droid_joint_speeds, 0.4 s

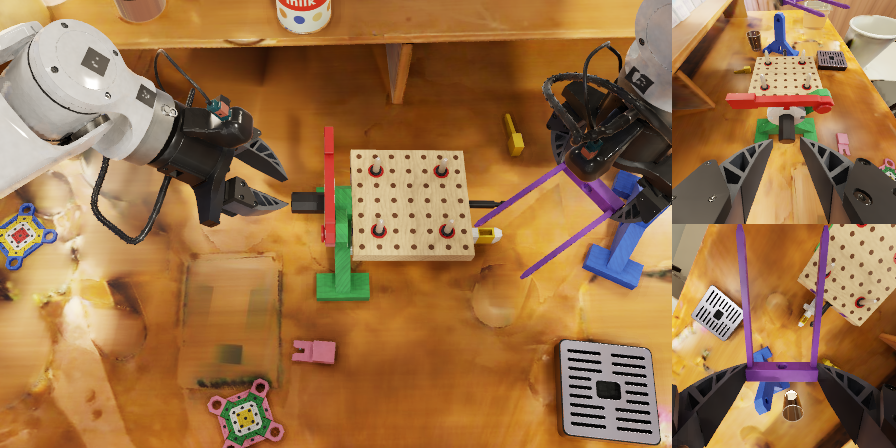R joints 60 -97 -102 -105 66 -36 36, 395 -247 217, 0 -1 -100, 83 55 -1, 75. L joints -12 -36 28 -93 -58 11 -52, 424 95 163, -2 -66 -75, -100 3 0, 42. Camera 94 39 784, 42 -1 -91, -4 -100 0

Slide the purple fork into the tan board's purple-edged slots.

[-0.16, 0.01, -0.05, 0.06, 0.28, 0.23, 0.07, 0.61, 0.00, 0.00, 0.00, 0.00, 0.00, 0.00, 0.00, 0.52]
